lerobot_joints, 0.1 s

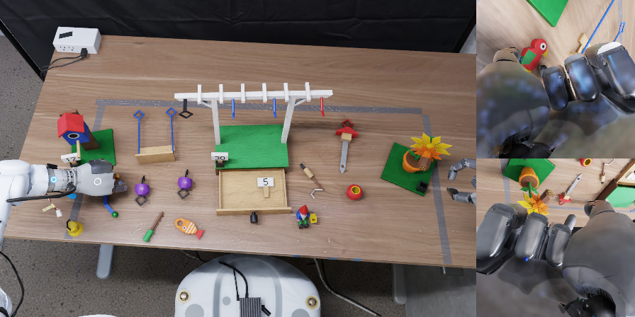R joints -132 -60 68 -111 15 15 27, 399 -424 281, 12 52 -85, -95 30 4, 21, tips -45 -151 233, -41 -177 233, -20 -146 137, 1 -146 132, 19 -154 122. L joints 43 68 26 -75 125 -34 61, 463 415 19, 47 9 -88, 25 -97 3, 39, tips -37 146 234, -36 195 235, -8 146 136, 12 148 131, 31 153 121. Camera 26 25 1133, 43 2 -90, 5 -100 0
{"right_j1.pos": -131.7, "right_j2.pos": -59.7, "right_j3.pos": 68.2, "right_j4.pos": -111.1, "right_j5.pos": 14.8, "right_j6.pos": 15.2, "right_j7.pos": 26.9, "right_grip.pos": 22, "right_thumb_x.pos": -44.6, "right_thumb_y.pos": -150.8, "right_thumb_z.pos": 233.3, "right_index_x.pos": -41.3, "right_index_y.pos": -176.6, "right_index_z.pos": 233.1, "right_middle_x.pos": -20.3, "right_middle_y.pos": -145.7, "right_middle_z.pos": 137.1, "right_ring_x.pos": 0.6, "right_ring_y.pos": -146.2, "right_ring_z.pos": 131.6, "right_little_x.pos": 19.5, "right_little_y.pos": -153.7, "right_little_z.pos": 122.0, "left_j1.pos": 43.1, "left_j2.pos": 67.9, "left_j3.pos": 26.3, "left_j4.pos": -75.0, "left_j5.pos": 124.5, "left_j6.pos": -33.8, "left_j7.pos": 61.1, "left_grip.pos": 41, "left_thumb_x.pos": -36.7, "left_thumb_y.pos": 145.9, "left_thumb_z.pos": 233.6, "left_index_x.pos": -36.2, "left_index_y.pos": 195.3, "left_index_z.pos": 235.1, "left_middle_x.pos": -7.8, "left_middle_y.pos": 146.1, "left_middle_z.pos": 136.2, "left_ring_x.pos": 12.4, "left_ring_y.pos": 147.9, "left_ring_z.pos": 130.5, "left_little_x.pos": 31.0, "left_little_y.pos": 153.5, "left_little_z.pos": 120.7}

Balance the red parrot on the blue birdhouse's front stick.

{"right_j1.pos": -131.7, "right_j2.pos": -59.7, "right_j3.pos": 68.2, "right_j4.pos": -111.1, "right_j5.pos": 14.8, "right_j6.pos": 15.2, "right_j7.pos": 26.9, "right_grip.pos": 23, "right_thumb_x.pos": -44.3, "right_thumb_y.pos": -151.6, "right_thumb_z.pos": 232.9, "right_index_x.pos": -41.1, "right_index_y.pos": -176.2, "right_index_z.pos": 233.0, "right_middle_x.pos": -20.3, "right_middle_y.pos": -145.7, "right_middle_z.pos": 137.1, "right_ring_x.pos": 0.6, "right_ring_y.pos": -146.2, "right_ring_z.pos": 131.6, "right_little_x.pos": 19.5, "right_little_y.pos": -153.7, "right_little_z.pos": 122.0, "left_j1.pos": 41.2, "left_j2.pos": 67.9, "left_j3.pos": 29.1, "left_j4.pos": -73.9, "left_j5.pos": 123.6, "left_j6.pos": -32.6, "left_j7.pos": 61.0, "left_grip.pos": 42, "left_thumb_x.pos": -36.7, "left_thumb_y.pos": 145.9, "left_thumb_z.pos": 233.6, "left_index_x.pos": -36.2, "left_index_y.pos": 195.3, "left_index_z.pos": 235.1, "left_middle_x.pos": -7.9, "left_middle_y.pos": 146.2, "left_middle_z.pos": 136.1, "left_ring_x.pos": 12.5, "left_ring_y.pos": 147.8, "left_ring_z.pos": 130.6, "left_little_x.pos": 31.0, "left_little_y.pos": 153.5, "left_little_z.pos": 120.7}
